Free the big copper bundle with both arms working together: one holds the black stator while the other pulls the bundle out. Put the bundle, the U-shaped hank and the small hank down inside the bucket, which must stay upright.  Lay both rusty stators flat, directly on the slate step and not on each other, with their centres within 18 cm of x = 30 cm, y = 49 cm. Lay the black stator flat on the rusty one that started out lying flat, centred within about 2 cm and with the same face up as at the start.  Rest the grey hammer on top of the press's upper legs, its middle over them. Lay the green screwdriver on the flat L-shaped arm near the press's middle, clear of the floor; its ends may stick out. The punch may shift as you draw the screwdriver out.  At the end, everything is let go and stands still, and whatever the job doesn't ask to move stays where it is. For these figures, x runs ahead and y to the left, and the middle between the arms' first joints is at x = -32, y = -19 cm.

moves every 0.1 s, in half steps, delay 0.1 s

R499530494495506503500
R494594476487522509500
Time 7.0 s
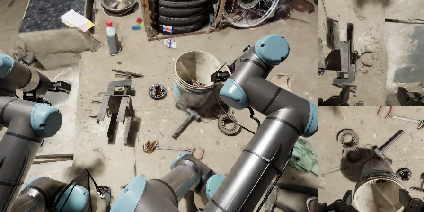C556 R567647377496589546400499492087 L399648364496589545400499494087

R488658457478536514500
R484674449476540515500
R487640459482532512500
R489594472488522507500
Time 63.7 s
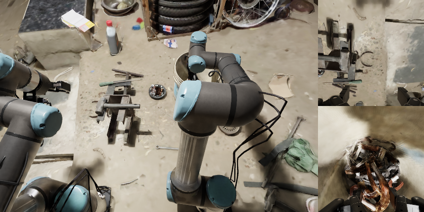C556 R546719434500600500507500400053 L399648364496589545400499494087

R500540487
R501520493
R500510496
R500508496
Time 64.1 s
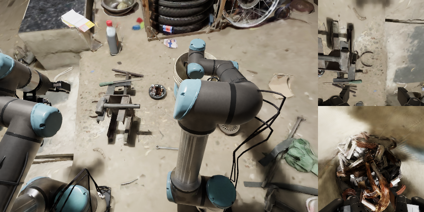C556 R546725433500600500507500400053 L399648364496589545400499494087

R500506496
R501506497
R501506497
R499502498500500500516
R500500500500500500516
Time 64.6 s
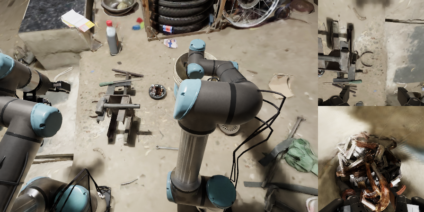C556 R546725432500600500507500400053 L399648364496589545400499494087

R500498500500500500516
R500498500500500500516
R500472500500500500513
R500448500
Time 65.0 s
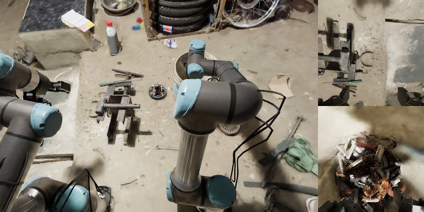C556 R546725432500600500507500400069 L399648364496589545400499494087

R500404500
R499370498
R501344497
R501330497
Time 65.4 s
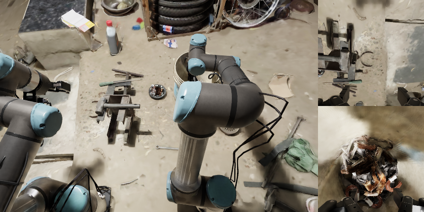C556 R546716432500600500507500400069 L399648364496589545400499494087

R511322487501506502500
R521320480505512504500
R540328465508524507495
R556336452512534509495
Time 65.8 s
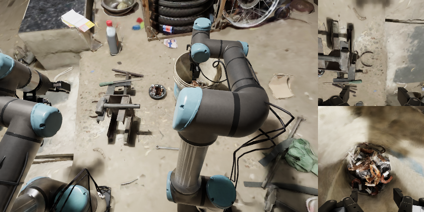C556 R547695431499600500505501400069 L399648364496589545400499494087

R571348442516542512491
R580356434517548516491
R586364429520552516492
R589370425520552516492
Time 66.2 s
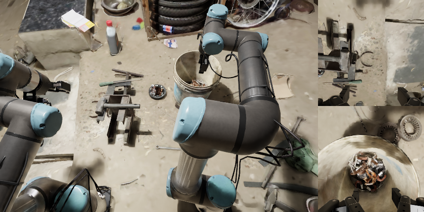C556 R555676425495600507489506401062 L399648364496589545400499494087

R581386431517548516494
R572400439517542514494
R550430457510530510500
R532456471507520505500
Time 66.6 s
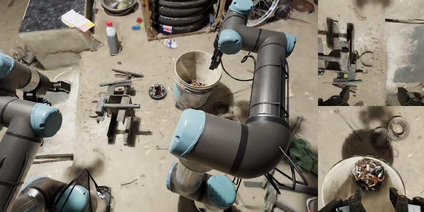C556 R565662417491598516469512406056 L399648364496589545400499494087

R517476484504512503500
R507488492501506502500
R502496495
R500498496
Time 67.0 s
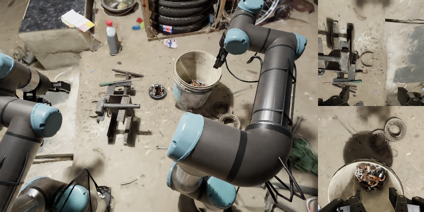C556 R568658415491598519463514408054 L399648364496589545400499494087

hold
R508508498
R531538499503504501500
R566582496504508503500
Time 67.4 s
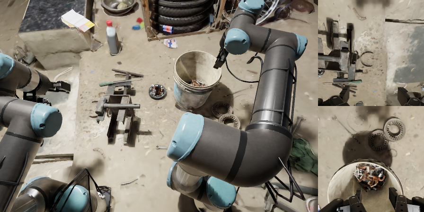C556 R569658415490598518462513408054 L399648364496589545400499494087

R603636490506512503500
R637684472506516503500
R657724450509520504500
R626682451508516502500
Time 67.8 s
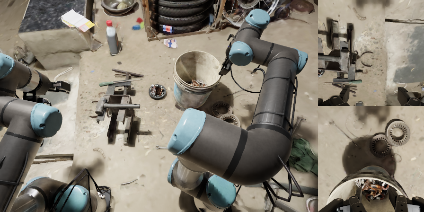C556 R580672414490597521458515411054 L399648364496589545400499494087

R625698428508518502500
R615706406510520501500
R588664419508516502500
R580672400508518502500
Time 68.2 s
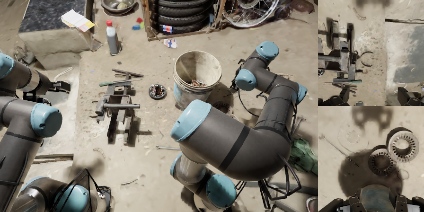C556 R596697406491596525451518415054 L399648364496589545400499494087

R566670390508518502500
R554666380510518501500
R539648386509516500500
R523614408507514501500
